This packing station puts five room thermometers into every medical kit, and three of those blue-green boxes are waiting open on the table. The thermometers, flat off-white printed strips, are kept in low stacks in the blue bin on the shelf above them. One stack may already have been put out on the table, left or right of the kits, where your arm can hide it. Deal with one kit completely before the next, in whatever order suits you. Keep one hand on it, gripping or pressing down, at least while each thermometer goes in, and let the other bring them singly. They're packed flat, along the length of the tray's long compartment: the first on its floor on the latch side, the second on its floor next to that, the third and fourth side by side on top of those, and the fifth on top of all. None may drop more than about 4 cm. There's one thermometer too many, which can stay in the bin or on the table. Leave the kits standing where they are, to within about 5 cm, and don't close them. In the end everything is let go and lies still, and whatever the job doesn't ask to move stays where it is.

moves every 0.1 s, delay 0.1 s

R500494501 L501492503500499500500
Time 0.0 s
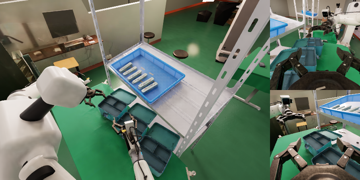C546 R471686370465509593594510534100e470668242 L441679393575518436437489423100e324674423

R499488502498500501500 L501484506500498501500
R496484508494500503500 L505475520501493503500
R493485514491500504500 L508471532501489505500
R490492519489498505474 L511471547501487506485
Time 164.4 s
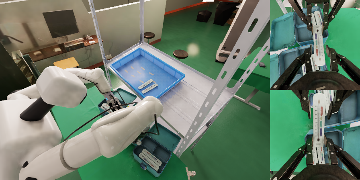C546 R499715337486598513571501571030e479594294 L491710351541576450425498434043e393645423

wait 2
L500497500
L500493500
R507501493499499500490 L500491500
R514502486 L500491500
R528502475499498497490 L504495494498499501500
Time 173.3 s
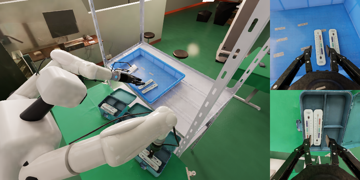C546 R523719317497600505561498580043e484601290 L513677444567564538551499414044e393610419

L501499495
L501499495
L501499497
hold
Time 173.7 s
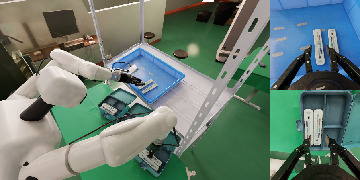C546 R523719316497600505561498580043e484601290 L514677443567564538550498414044e393610419

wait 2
L501503499
L502505500500500501500
L502511500
L503514501499500502500e507520502
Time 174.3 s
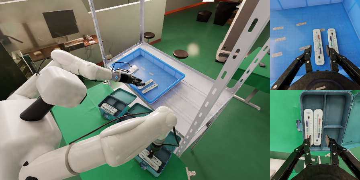C546 R523719316497600505561498580043e484601290 L514678443567564537550498414044e393611419

L502516501e507523503
L501517502
L500513502499499502500
L501508501
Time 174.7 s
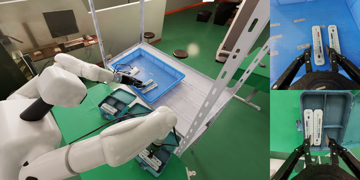C546 R523719316497600505561498580043e484601290 L515683443565566537550499414044e395617419

L501505500e502511502
L501504500e501512503
L499505502
L498503503
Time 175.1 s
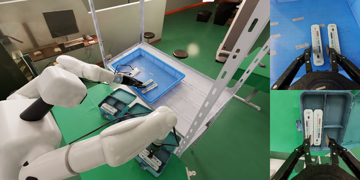C546 R523719316497600505561498580043e484601290 L516684442565567537550499413044e396620419

L499501502500500500476
L499501502500500500476
L500501501500500500485
L500501500500500500490
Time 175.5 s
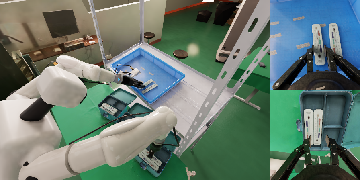C546 R523719316497600505561498580043e484601290 L516685443565567537550499414031e396620419

L500501500500500500490
L500501500500500500491
L499492499500501500490
L498484498500503500490
L499466494500508500490
L499455491500512501490
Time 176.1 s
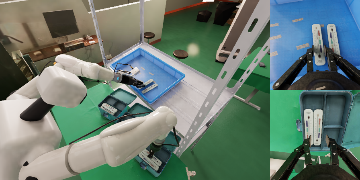C546 R523719316497600505561498580043e484601290 L515681441566568534546500411031e394618420

L494452478499514501490
L488458464499516501490
R499495500 L480471454499518502490e477489510
R499490501 L474482453499518503490
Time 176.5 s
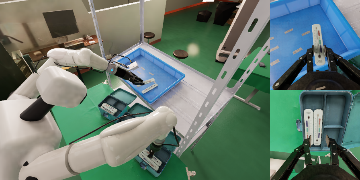C546 R523719316497600505561498580043e484601290 L512665428570570517523501403031e386609423

R496481506501502501500 L472496453498519505490
R491475510501502502500 L472502453497519506490
R485471516502503503500 L473511455497518505490
R482469520503503503500 L474517455497519505490
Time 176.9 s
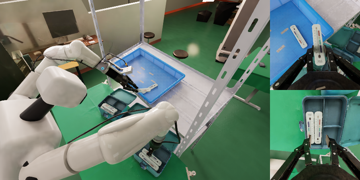C546 R520711318495600505563499578043e482599292 L501664407566575495493500400031e380609427

R480470522504503503500 L474528457497520505490
R479471522503503504500 L476532459497519504490
R476474523503503504500 L477539461497519503490
R473479525503503504500 L479542461497519502490
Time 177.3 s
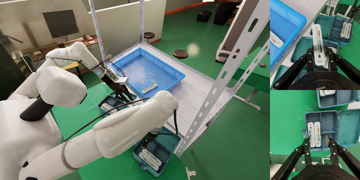C546 R512699325490599510567500574043e480595294 L491675389557578475463497407031e378617430

R471488525503503504500 L482546462498518502490
R470496526503503504500 L485547460498518501490
R476507520502501503500 L491547457499517500490
R484515515502501502500 L496548456500516499490
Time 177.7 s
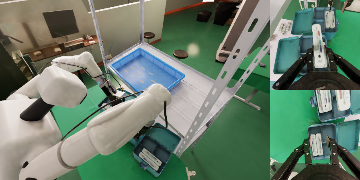C546 R501696335485598514571501570043e477591295 L484694373547578459439496421031e381631431

R491514508 L503539459501514499490
R496508504 L508532463501510500490
R499503503 L511517473500506500490
L509510481500504500490
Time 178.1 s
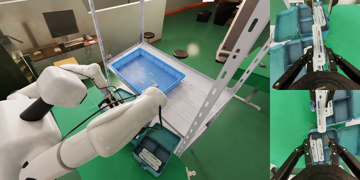C546 R498701337484598515572501570043e478590293 L486708359541578453426497432031e388641427

L505503491
L501501496
hold
hold
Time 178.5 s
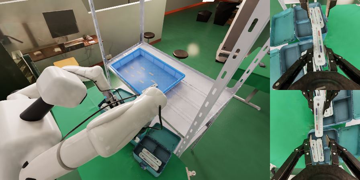C546 R498701337484598515572501569043e478591293 L487710355539578452425497434031e391642425

R499504502
R498507503
R496513503500498500500
R497517504
R497520504500498500500
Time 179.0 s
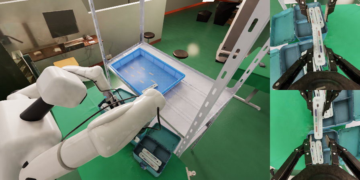C546 R497705339484597515571501570043e478591294 L487710355539578452425498434031e391642425

R497519504
R497517503499498500500
R498515502
R498511502
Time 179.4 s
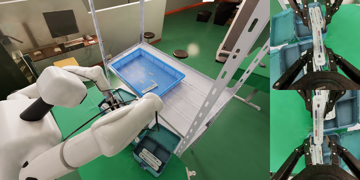C546 R496712341484598515570501572043e479594295 L487710355539578452425498434031e391642424

R499508500
R499504500
R499502499
Re503504497
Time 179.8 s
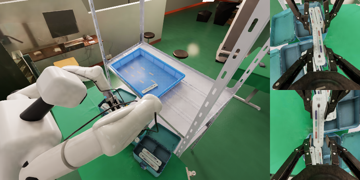C546 R496715341484598515569501572043e480595295 L487710355539578452425498434031e391642424

Re503504497
R499501499500500501477
R499501499500500501477
R500500499500500500484
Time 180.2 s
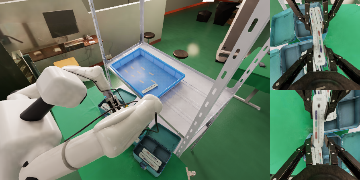C546 R496715341483598515569501572033e481596295 L487710355539578452425498434031e391642424

R500500499500500500491
R500500500500500500491
R500500500500500500491
hold
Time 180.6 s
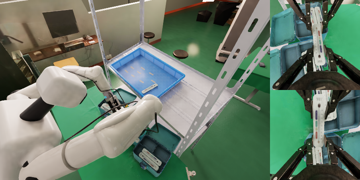C546 R496715341483598515570501572030e481596294 L487710355540578452425498434031e391642424

hold
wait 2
L500500500500500500515
L500500500500500500515
L500500500500500500511
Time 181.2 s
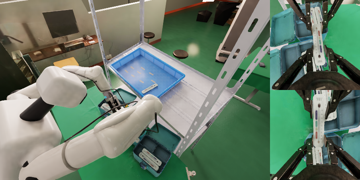C546 R496715341483598515569501572030e481596294 L487710355540578452425498434037e391642424

hold
hold
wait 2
L500497500
L500493500
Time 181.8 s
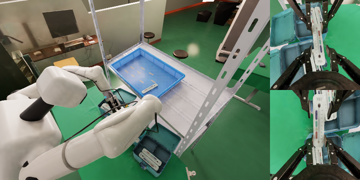C546 R496715341483598514569501572030e481596294 L487710355539578452425498434044e391642424

R506500495 L501492499
R511501489 L501493499
R522502478500498498490 L504496493498499501500
R530502469499497497490 L509498488497497502500
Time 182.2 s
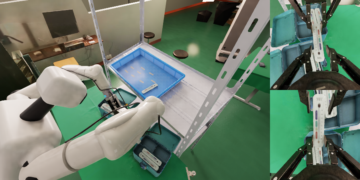C546 R499715338484598515568501573030e482598293 L488708355539578452425497434044e392640424

R538502459499498497490 L510500482492494506491
R541502455499497497490 L509501480489491508491
R543504453499498496490 L507503476486488511480e509504492
R541506455499498496490 L507503475484487512485e508506493
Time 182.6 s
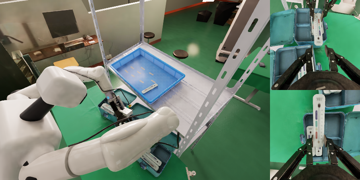C546 R515716322488598513564498577030e485603287 L492707349538576447434481427034e396642421

R532515463499498497490 L507505476484487512479
R523523473499499498490 L505507476484487512485
R512520487 L503509476484486512483
R505515495 L503510477483486512490
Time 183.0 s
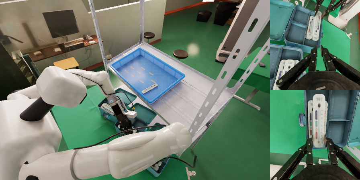C546 R526722309491599512561496579030e488611285 L494709341537569438453457423010e398645419

R501507501 L502513478483487511500
R500502500 L501516481484486512500
L499517482484486512500
L500517484484486512500
